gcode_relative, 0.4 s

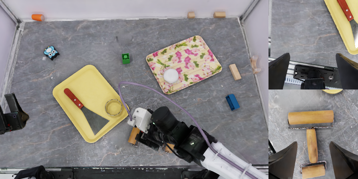R 172 -79 89, 26 58 -77, 92 -39 2, 59. L 191 344 242, 56 9 -82, 18 -98 1, 84. Camera 64 -39 817, 35 2 -94, 0 -100 -2

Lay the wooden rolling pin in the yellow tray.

T1 G91 G1 X-3.9 Y-10.0 Z-2.7 A0.4 B-0.1 C0.6 S59.7
T2 G91 G1 X0.0 Y0.0 Z0.0 A0.0 B0.0 C0.0 S84.6
